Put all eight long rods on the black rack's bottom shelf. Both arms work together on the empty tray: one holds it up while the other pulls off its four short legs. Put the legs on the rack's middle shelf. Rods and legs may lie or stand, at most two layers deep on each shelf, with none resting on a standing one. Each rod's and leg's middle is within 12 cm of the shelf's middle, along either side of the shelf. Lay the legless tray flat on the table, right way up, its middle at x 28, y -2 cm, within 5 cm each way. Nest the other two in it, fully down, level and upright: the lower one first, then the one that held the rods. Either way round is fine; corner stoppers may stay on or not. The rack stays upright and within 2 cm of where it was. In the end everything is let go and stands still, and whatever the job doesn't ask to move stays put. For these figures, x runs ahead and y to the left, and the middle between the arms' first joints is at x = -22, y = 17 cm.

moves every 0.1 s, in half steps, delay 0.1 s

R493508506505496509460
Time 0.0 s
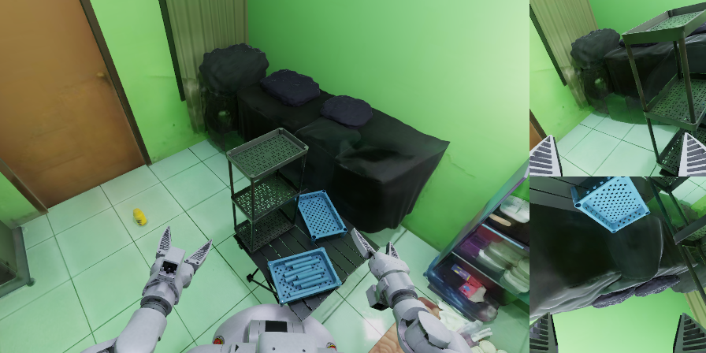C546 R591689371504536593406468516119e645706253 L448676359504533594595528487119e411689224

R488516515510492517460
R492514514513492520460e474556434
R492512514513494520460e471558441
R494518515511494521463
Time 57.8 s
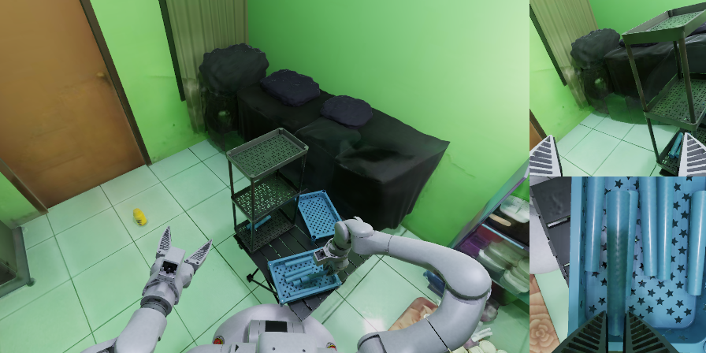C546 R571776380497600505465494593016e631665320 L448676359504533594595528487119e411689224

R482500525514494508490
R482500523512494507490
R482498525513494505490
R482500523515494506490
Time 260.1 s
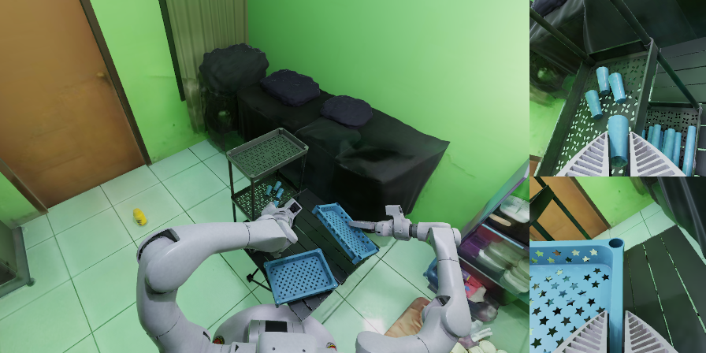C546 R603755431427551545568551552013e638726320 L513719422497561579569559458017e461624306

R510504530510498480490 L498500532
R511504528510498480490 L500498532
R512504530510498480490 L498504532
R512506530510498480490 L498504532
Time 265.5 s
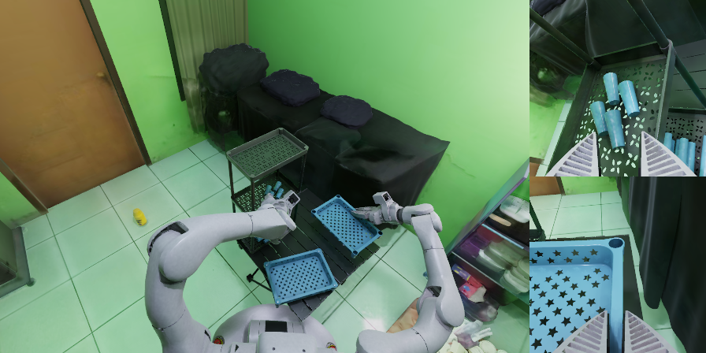C546 R611760449453569556579505561013e635724326 L512720430497560580569559458040e464626311

L502494473
L501494475
L502496473
L502496473
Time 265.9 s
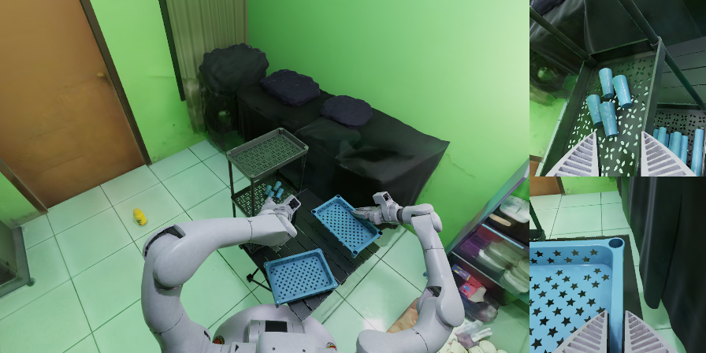C546 R611760449453569556579505561013e635724326 L513719425497560580569559458040e463624308

L503496471498500499500
L503496471
L500498472e505492470
L501504475497502501500e506494474
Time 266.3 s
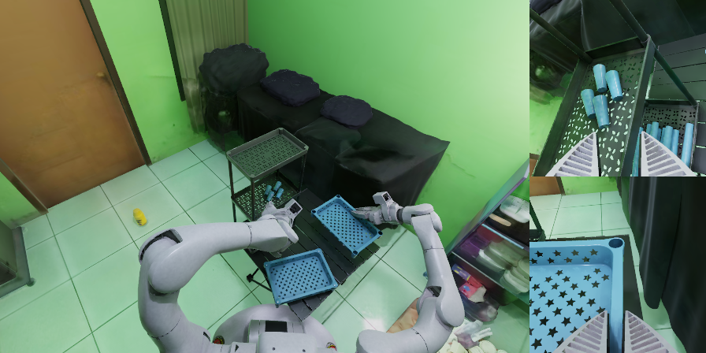C546 R611760449453569556579505561013e635724326 L513719419497561579569559457040e462623304

L506508474496504500500
L505512472493504502500
L505512472494504500500
L504512474496502500500
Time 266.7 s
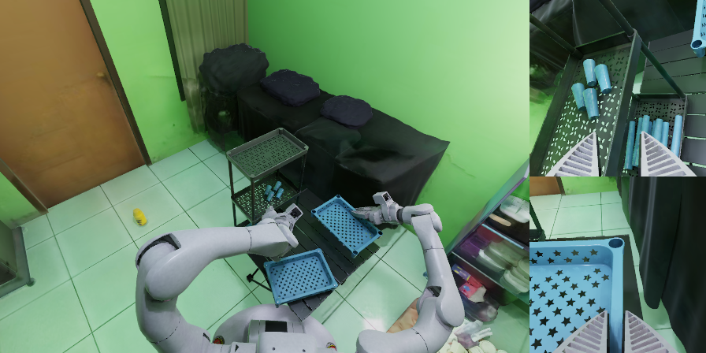C546 R611760449453569556579505561013e635724326 L514721414499564577567557453040e462623301

L506514474494504500500
L508516475491504501500
L505516476491506501500
L507516477491506501500
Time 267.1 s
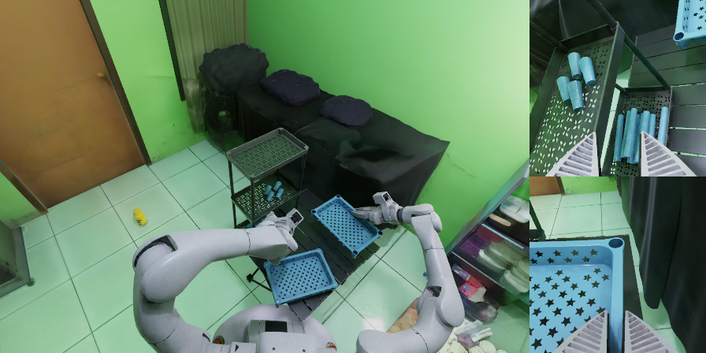C546 R611760449453569556579505561013e635724326 L516724409501568573566555448040e460622300

L507518477491506501500
L508518480493506502500
L508518480493506502500
L506516479493506502500e486504514
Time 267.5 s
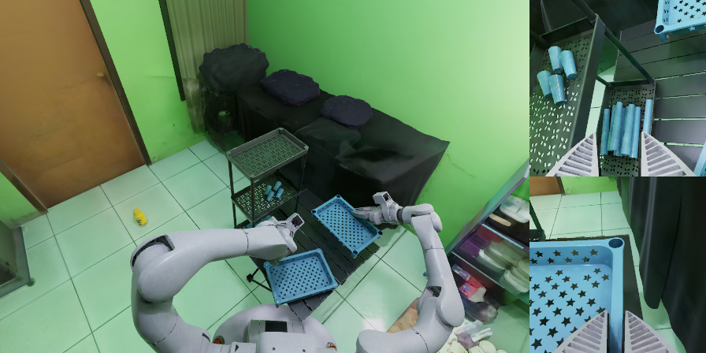C546 R611760449453569556579505561013e635724326 L518728404504572569564552443040e459623301

L505516481493504502500e483504517
L505518481493504502500
L506520479491506501500
L507520477491506501500
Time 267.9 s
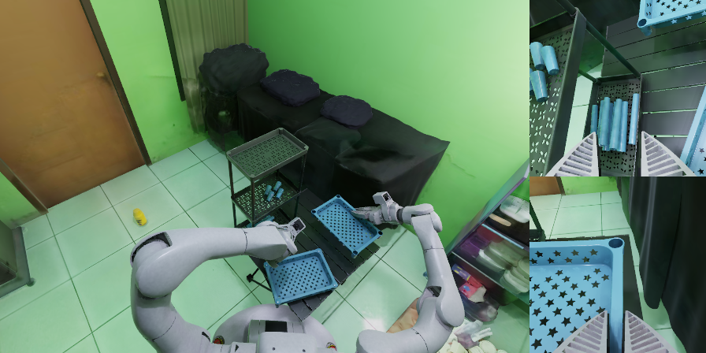C546 R611760449453569556579505561013e635724326 L519731399506576565561549438040e457623303

L506518479491506501500
L506518479491506501500
L506518479491506501500
L507514481494504500500
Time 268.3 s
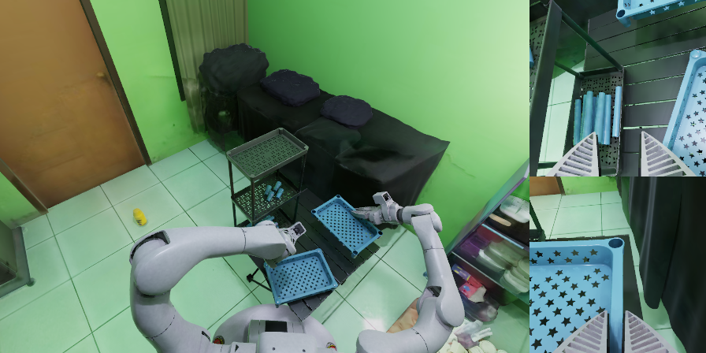C546 R611760449453569556579505561013e635724326 L521735394508580559559544432040e456624304

L508514484494504500500
L510518480493506502500
L509520478491506501500
L509518482493506502500
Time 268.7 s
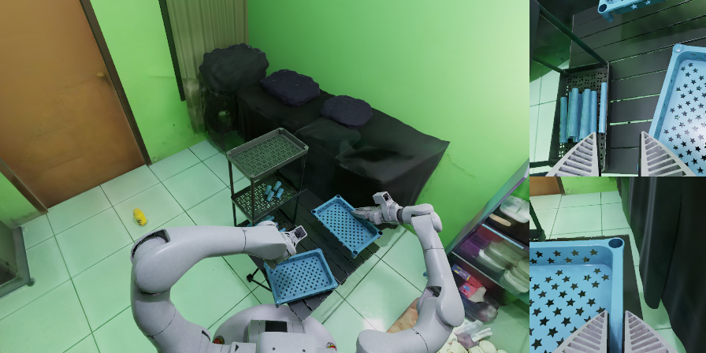C546 R611760449453569556579505561013e635724326 L522738390510583554556540428040e455624305

L509518482493506502500
L509518482493506502500e496506520
L509518482491506501500e496506520
L508518486493504502500
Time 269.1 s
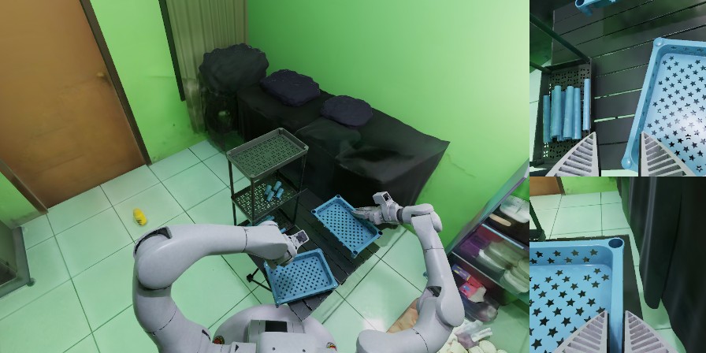C546 R611760449453569556579505561013e635724326 L524742385511587549553536424040e455625308

L512516485494506500500
L513518484494506500500
L513520484493506502500
L513520484493506502500
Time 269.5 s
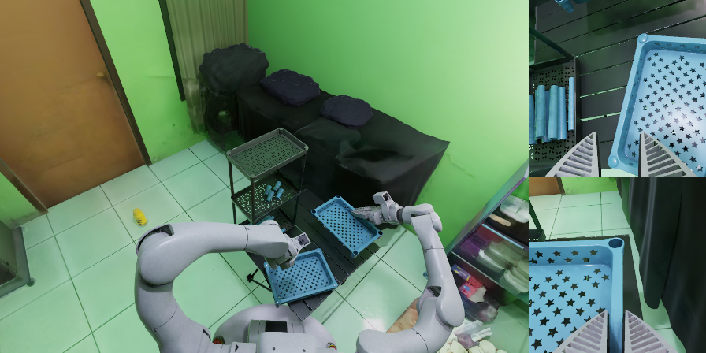C546 R611760449453569556579505561013e635724326 L527745381513589544551532420040e456626310

L514520486493506502500
L514520486493504502500
L514520486493504502500
L517520485493506502500
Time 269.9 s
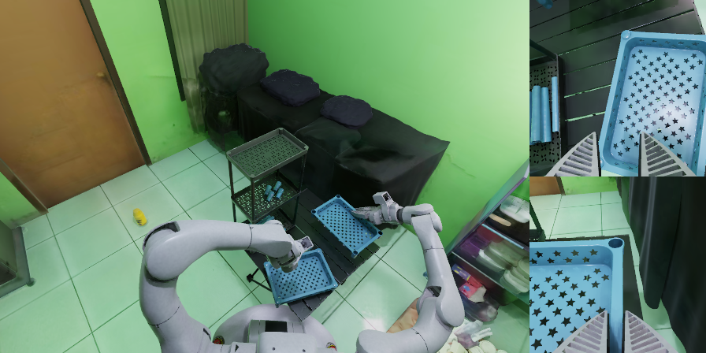C546 R611760449453569556579505561013e635724326 L530749378514591539548528417040e458626313

L517520485493506502500
L518520488493506502500
L518520488493506502500
L515520489493504502500
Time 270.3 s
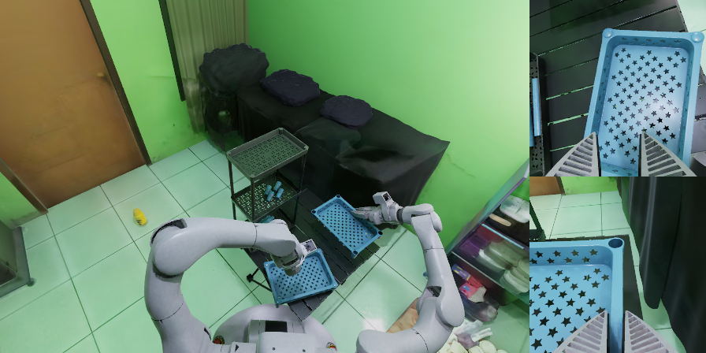C546 R611760449453569556579505561013e635724326 L534752375515593533545523414040e460628317

L515520489493504502500
L517520490494506500500
L519522490494506500500
L520522488493504502500
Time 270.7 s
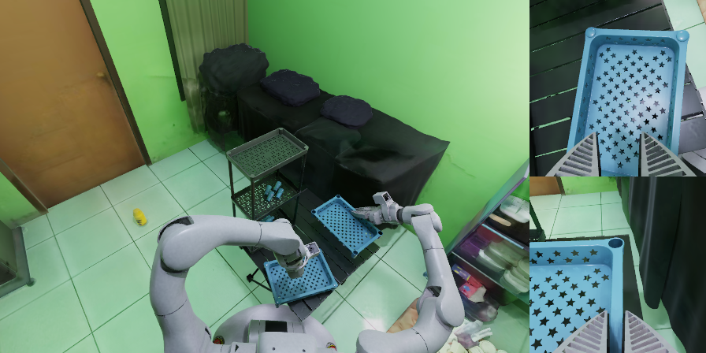C546 R611760449453569556579505561013e635724326 L537756372516595528542519411040e463629320

L520520488493506502500
L520522488493506502500
L517522490493506502500
L517520490495504502500
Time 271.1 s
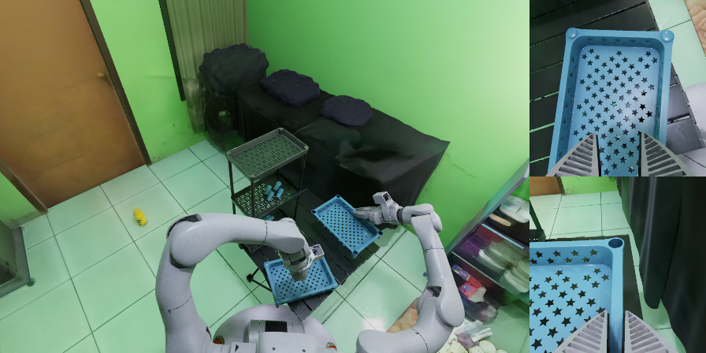C546 R611760449453569556579505561013e635724326 L541760369516596522539514409040e466632324

L517520490495504502500
L520520487494506500500e511518528
L518522486494506500500e509520532
L517522490493504502500
